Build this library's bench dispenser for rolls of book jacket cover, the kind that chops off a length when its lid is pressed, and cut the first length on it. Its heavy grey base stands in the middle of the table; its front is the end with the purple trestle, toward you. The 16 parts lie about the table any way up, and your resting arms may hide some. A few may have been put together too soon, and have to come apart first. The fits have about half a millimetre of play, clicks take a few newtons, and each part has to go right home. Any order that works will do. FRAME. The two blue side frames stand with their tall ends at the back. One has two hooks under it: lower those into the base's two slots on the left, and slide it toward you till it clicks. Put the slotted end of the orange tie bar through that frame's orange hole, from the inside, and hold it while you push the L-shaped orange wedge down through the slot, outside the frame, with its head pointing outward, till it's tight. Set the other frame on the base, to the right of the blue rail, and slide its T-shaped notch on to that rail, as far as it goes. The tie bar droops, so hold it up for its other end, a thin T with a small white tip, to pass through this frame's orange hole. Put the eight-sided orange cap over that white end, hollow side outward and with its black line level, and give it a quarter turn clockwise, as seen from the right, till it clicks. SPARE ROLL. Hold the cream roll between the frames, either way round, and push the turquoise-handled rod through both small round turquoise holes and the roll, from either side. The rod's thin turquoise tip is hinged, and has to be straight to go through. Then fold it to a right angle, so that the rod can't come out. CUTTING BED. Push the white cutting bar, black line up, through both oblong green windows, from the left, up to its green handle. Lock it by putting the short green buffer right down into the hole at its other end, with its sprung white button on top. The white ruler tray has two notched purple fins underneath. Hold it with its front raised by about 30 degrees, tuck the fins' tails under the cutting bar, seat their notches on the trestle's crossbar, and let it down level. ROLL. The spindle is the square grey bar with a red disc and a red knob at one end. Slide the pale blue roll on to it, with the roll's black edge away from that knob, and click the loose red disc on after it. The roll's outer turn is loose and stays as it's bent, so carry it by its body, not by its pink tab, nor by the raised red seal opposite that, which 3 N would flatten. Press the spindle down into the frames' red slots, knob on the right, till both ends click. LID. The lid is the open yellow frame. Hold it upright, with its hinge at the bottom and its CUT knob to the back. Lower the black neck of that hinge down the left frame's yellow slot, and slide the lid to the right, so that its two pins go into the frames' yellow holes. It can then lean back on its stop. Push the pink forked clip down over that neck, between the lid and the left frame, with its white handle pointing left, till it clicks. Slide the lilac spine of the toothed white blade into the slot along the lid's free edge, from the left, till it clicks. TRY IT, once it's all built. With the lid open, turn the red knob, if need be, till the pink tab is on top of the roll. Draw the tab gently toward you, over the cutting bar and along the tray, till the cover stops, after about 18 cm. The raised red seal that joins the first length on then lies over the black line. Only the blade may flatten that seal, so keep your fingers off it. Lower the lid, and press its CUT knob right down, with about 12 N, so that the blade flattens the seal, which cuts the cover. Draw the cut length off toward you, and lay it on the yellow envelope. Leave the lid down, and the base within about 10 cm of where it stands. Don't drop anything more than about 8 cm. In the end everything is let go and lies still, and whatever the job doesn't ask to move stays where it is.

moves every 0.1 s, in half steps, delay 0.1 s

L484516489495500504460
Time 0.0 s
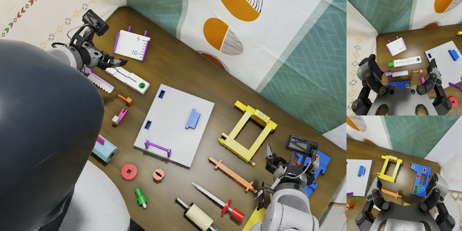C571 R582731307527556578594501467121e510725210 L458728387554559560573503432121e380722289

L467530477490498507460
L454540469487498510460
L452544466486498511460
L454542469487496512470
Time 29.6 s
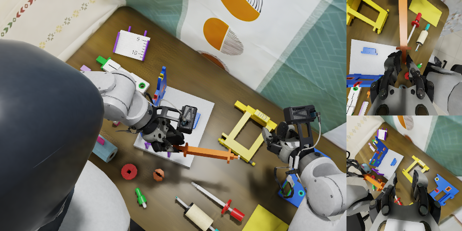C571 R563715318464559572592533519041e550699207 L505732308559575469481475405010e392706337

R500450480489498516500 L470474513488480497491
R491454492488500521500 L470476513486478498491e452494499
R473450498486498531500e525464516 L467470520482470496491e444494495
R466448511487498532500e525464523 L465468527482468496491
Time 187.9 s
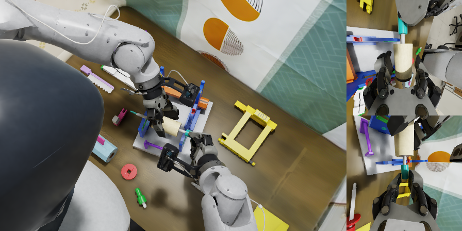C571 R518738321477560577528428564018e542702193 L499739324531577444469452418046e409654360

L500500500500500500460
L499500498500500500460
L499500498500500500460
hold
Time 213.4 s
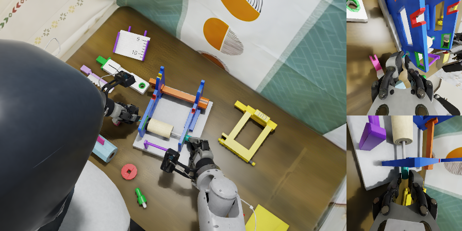C571 R519770326479558579528426562018e534712199 L475765343565576500564445446001e372670356

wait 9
L503504500
L504508499498498501500
L500512500
L496514501
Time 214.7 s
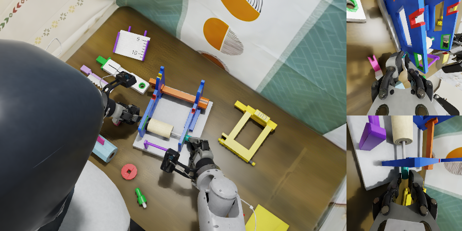C571 R519770326479558579528426562018e534712199 L476766342565576500565445447001e372670356

L497514502
L497514500
L497510500
L497506500
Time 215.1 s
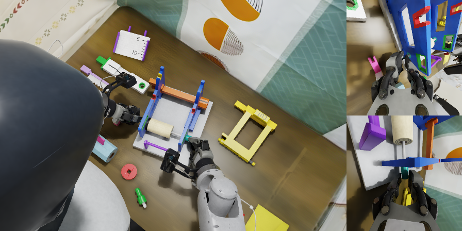C571 R519770326479558579528426562018e534712199 L476767342565576500565445447001e373671356

L497504500
L497504500
L497504500
hold
hold
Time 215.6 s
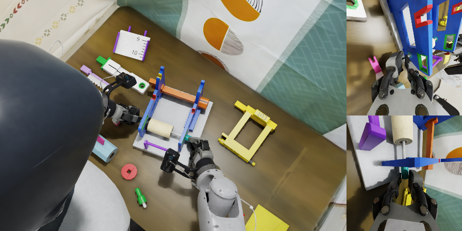C571 R519770326479558579528426562018e534712199 L475768343565576500565445447001e373672356

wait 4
L500504500
L502508499
L503510498
L505508496
L508508497
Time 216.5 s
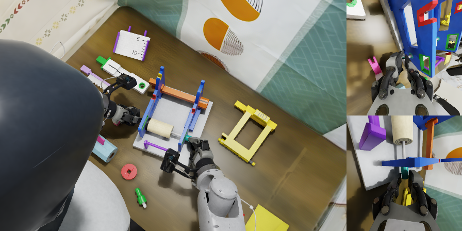C571 R519770326479558579528426562018e534712199 L476770342564576500565445447001e374672356

L510508497
L510504497
L512502496
L513500498
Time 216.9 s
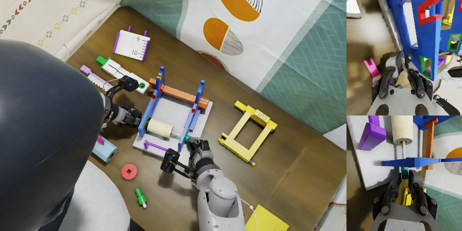C571 R519770326479558579528426562018e534712199 L477771341564577500565446447001e376674356

L513498498
L501484502499500498505
L491470504500502497505
L483464510500500497505
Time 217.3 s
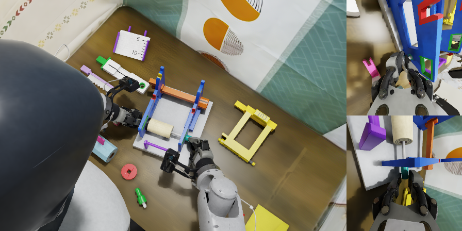C571 R519770326479558579528426562018e534712199 L477769341564577499565445447001e375673356

L477468513500500500505
L486480508500500500505
L496490505
hold
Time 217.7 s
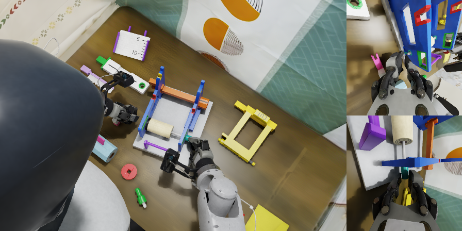C571 R519770326479558579528426562018e534712199 L474766343564577499565445447001e371670356

hold
L502498503
L502498503
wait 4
L494492512504508502536
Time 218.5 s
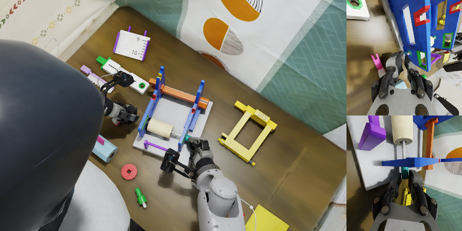C571 R519770326479558579528426562018e534712199 L474766343564577499565445447001e370668356

R500502500 L485486524506518505536
R500502500498500501514 L476482541510524510523
R500502500498500501514 L470482550514530512505
R506502498500500500511 L471480555514532512500
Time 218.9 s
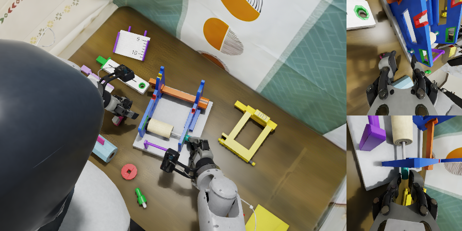C571 R518770326477558578529427562029e534712199 L470762348559580493556453432037e370664357

R519500496 L469484556514532512500
R527500489 L471486555514532512500
R534498485 L470490553514532512500
R535498483 L471492555514532512500
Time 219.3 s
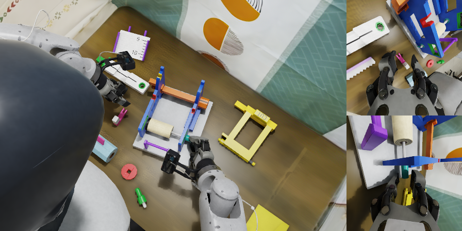C571 R521769325477557579528427562030e535711199 L463760358549586487541464416037e370657358

R536500485 L471496555514532512500
R531506491496500498500 L473498553514532512500
R530514497492500499500 L471500552514532512500
R528514504493500500500 L471500552514532512500
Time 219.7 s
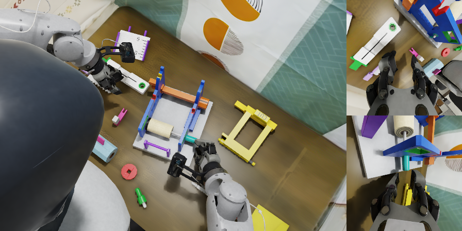C571 R525770323476559577528428564030e537709198 L457759368538591485520475405037e373654359

R528516507493498500500 L471502552512532513500
R525518506493498500500 L473504551511532512500
R524516509493500500500 L471504552514532512500
R520516507493500500500 L470506550514532512500
